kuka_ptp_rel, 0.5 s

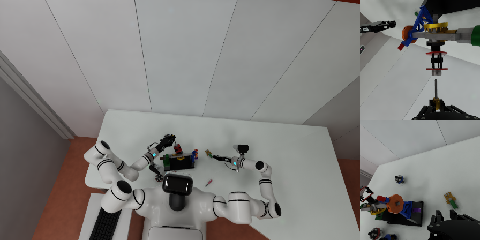R joints 4 86 87 82 -89 64 -21, 354 -224 124, 39 61 -69, 27 -79 -55, 24. L joints -53 -77 14 -109 -115 -73 6, 400 62 271, 78 -61 -15, 44 70 -56, 12. Camera -161 6 1423, 51 2 -86, 8 -100 3

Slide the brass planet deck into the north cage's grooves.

R: PTP_REL {A1 -4.72, A2 3.65, A3 -3.36, A4 1.80, A5 -6.94, A6 -10.43, A7 -18.64}
R: GRIP(24.3)
L: GRIP(0.0)
